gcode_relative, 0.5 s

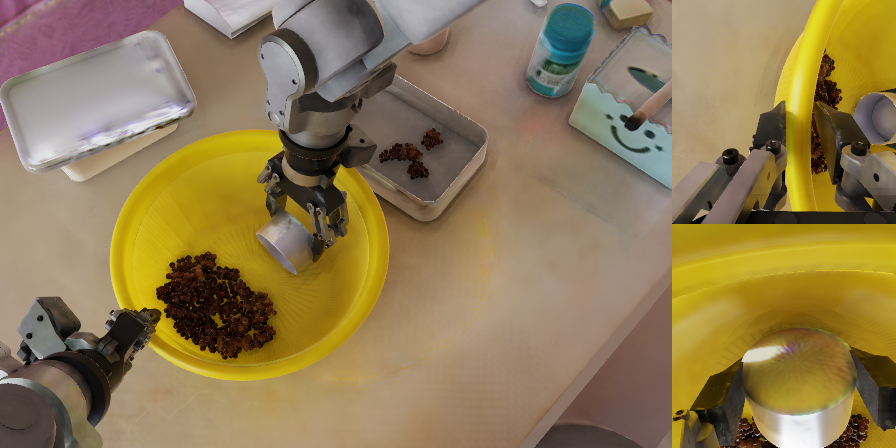R 462 -65 36, -1 21 -98, -100 0 1, 64. L 480 125 88, 34 -54 -77, 0 -82 57, 20. Camera 139 200 853, 33 -34 -88, -72 -70 0

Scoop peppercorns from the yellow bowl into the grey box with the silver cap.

T1 G91 G1 X0.8 Y29.5 Z-1.1 A3.9 B-0.3 C0.4 S23.2
T2 G91 G1 X0.0 Y0.0 Z0.0 A0.0 B0.0 C0.0 S0.0
